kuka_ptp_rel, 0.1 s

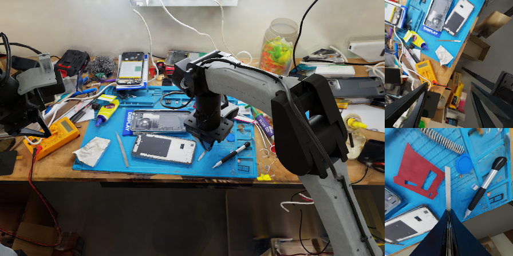R joints 37 136 116 -74 0 72, 354 -43 34, -6 -3 -100, -57 -82 6, 6. L joints 10 95 91 -82 19 75, 312 309 194, 13 -32 -94, -92 -40 1, 77. Camera -123 -5 703, 62 0 -78, 0 -100 -1

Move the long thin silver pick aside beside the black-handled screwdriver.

R: PTP_REL {A1 0.45, A2 -1.35, A3 -1.96, A4 0.63, A5 -0.13, A6 3.59}
R: GRIP(0.0)
L: GRIP(78.2)
